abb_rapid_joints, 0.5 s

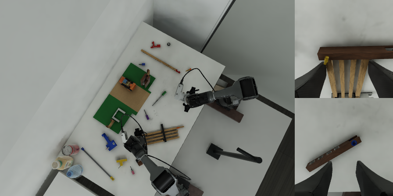R joints 40 88 -44 -12 55 35, 195 -184 57, 6 -20 -98, 19 -96 20, 36. L joints -17 113 -70 -17 59 -51, 304 152 21, -17 -18 -97, 67 -74 1, 65. Camera 291 131 1440, 8 -14 -99, -86 -50 0
T_ROB_R: MoveAbsJ [40.2,87.6,-44.3,-12.3,54.9,34.7], vmax, fine, tool0;
T_ROB_R: g_MoveTo 35.9;
T_ROB_L: MoveAbsJ [-17.3,112.6,-70.4,-16.5,59.4,-50.6], vmax, fine, tool0;
T_ROB_L: g_MoveTo 65.3;

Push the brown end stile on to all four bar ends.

T_ROB_R: MoveAbsJ [36.8,86.8,-46.1,-8.8,55.7,5.0], vmax, fine, tool0;
T_ROB_R: g_MoveTo 36.0;
T_ROB_L: g_MoveTo 25.0;
